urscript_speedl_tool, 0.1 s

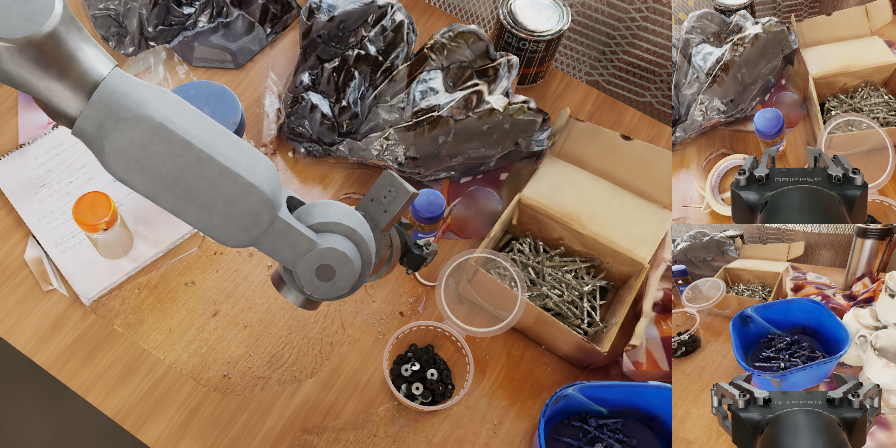R 323 815 -8, 27 60 75, 94 0 -34, 102. L 117 809 412, 44 78 45, 70 1 -71, 40. Camera 953, 0 88 47, 100 0 0

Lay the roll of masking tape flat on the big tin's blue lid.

speedl(in_tool([0.000, 0.000, 0.000, 0.00, 0.00, 0.00]), a=5) # right
rq_move(0) # right
speedl(in_tool([-0.164, -0.159, 0.078, 0.47, 0.11, -0.71]), a=5) # left
rq_move(154) # left
